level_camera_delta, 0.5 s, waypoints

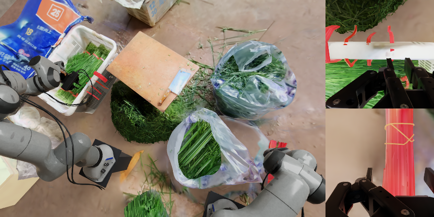R 561 1427 -124, -10 97 -23, -97 -5 23, 78. L -773 998 471, 1 100 0, -55 0 -83, 22. Camera 1444, -16 95 27, 99 17 0

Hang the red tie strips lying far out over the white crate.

R500500500500499500434 L500500500500500500499
